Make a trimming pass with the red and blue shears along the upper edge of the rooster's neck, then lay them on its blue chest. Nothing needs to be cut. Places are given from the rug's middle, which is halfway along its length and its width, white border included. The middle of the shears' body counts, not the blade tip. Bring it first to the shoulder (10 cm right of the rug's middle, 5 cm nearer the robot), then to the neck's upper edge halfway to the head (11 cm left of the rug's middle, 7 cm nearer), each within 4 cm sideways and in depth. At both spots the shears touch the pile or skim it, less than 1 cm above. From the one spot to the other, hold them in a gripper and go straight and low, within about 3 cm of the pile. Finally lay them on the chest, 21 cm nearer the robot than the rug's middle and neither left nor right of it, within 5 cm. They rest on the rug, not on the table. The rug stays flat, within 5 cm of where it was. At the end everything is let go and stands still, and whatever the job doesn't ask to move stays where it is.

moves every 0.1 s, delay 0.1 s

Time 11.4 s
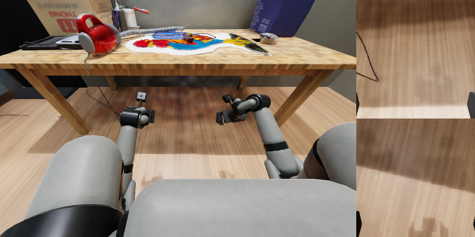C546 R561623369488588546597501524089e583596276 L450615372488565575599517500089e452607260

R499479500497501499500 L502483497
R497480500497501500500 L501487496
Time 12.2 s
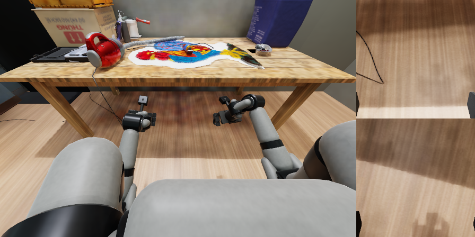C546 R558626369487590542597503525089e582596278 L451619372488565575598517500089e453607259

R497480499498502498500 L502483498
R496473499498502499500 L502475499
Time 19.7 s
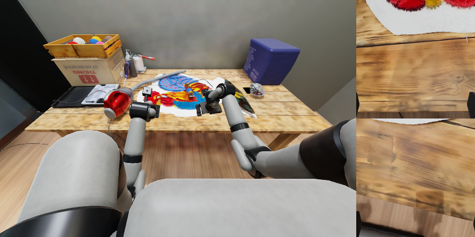C546 R537625384489591541597502523089e561591293 L455612379487565575598518501089e458605269

B519504500
B518504500
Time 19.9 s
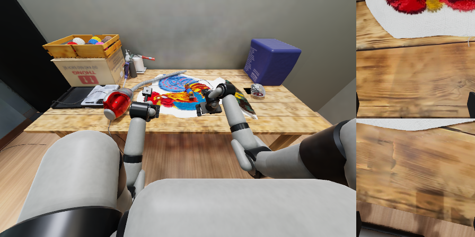C546 R537625384489591541597502523089e561591293 L455612379487565575598518501089e458605269

B518504500
B518504500
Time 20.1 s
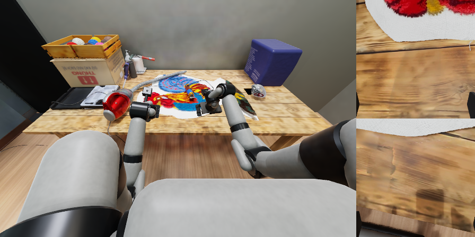C546 R537625384489591541597502523089e561591293 L455612379487565575598518501089e458605269

B518504500
B519504500
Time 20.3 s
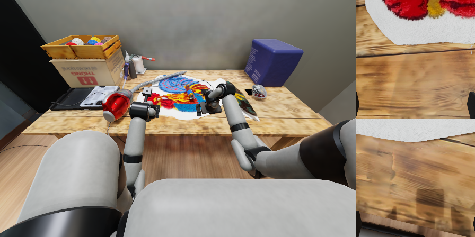C546 R537625384489591541597502523089e561591293 L455612379487565575598518501089e458605269

B519504500
B519504500
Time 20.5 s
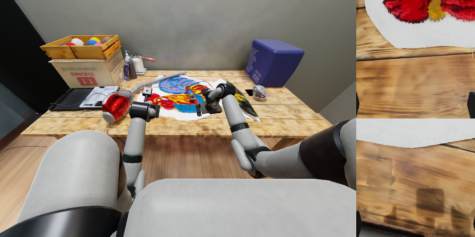C546 R537625384489591541597502523089e561591293 L455612379487565575598518501089e458605269

B519504500
B518504500
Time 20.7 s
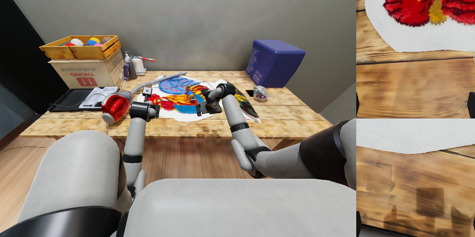C546 R537625384489591541597502523089e561591293 L455612379487565575598518501089e458605269

B518504500
B518504500
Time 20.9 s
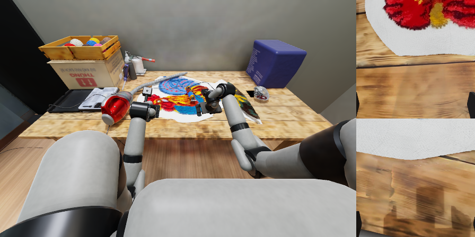C546 R537625384489591541597502523089e561591293 L455612379487565575598518501089e458605269

B519505500
B519505500
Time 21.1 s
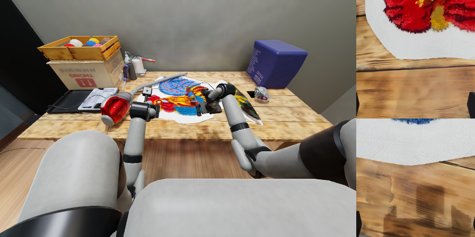C546 R537625384489591541597502523089e561591293 L455612379487565575598518501089e458605269

B519505500
B519504500
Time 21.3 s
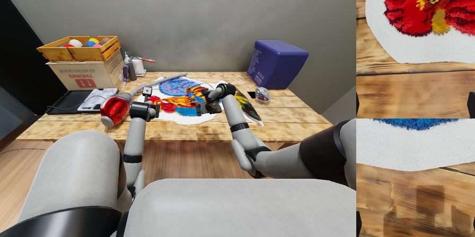C546 R537625384489591541597502523089e561591293 L455612379487565575598518501089e458605269

B518504500
B518504500
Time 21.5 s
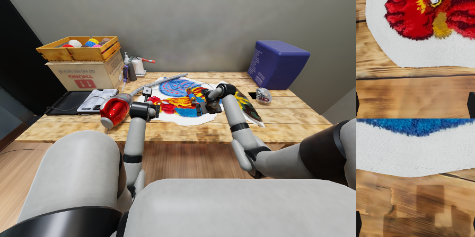C546 R537625384489591541597502523089e561591293 L455612379487565575598518501089e458605269

B518504500
B519504500
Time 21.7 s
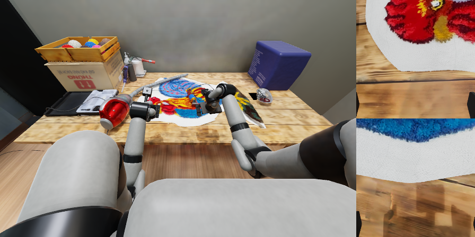C546 R537625384489591541597502523089e561591293 L455612379487565575598518501089e458605269

B519504500
B519504500
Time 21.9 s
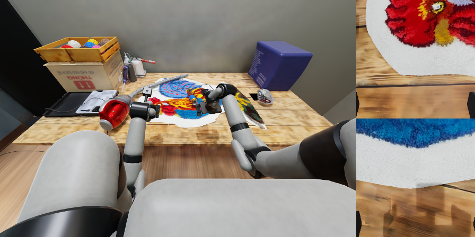C546 R537625384489591541597502523089e561591293 L455612379487565575598518501089e458605269

B519504500
B519504500
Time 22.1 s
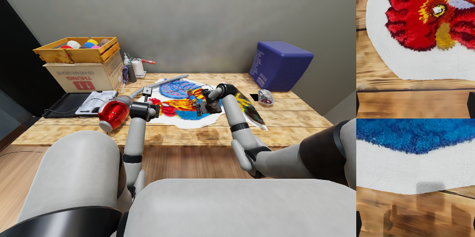C546 R537625384489591541597502523089e561591293 L455612379487565575598518501089e458605269

B518504500
B518504500
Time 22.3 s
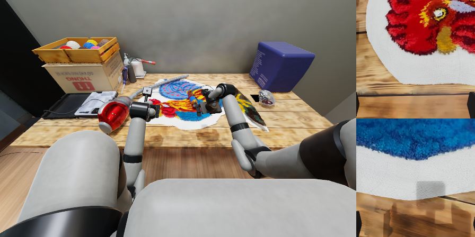C546 R537625384489591541597502523089e561591293 L455612379487565575598518501089e458605269

B518504500
B519504500
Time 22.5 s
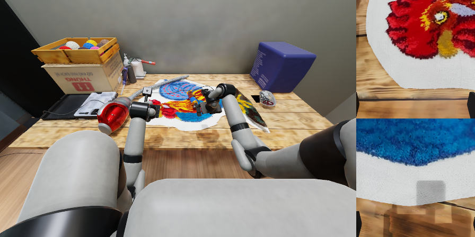C546 R537625384489591541597502523089e561591293 L455612379487565575598518501089e458605269

B519505500
B519505500
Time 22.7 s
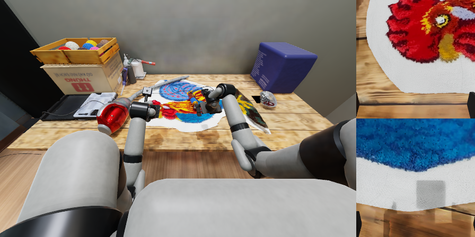C546 R537625384489591541597502523089e561591293 L455612379487565575598518501089e458605269

B519505500
B518504500
